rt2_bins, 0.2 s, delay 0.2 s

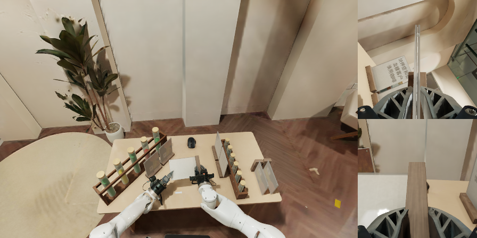R 576 -79 176, 95 16 -27, 16 -99 0, 23. L 540 83 153, 68 -69 26, -41 -7 91, 6. Camera -59 8 1243, 71 3 -71, 3 -100 -2

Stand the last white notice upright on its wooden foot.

0 128 125 121 152 131 130 255 128 125 137 151 131 129 255
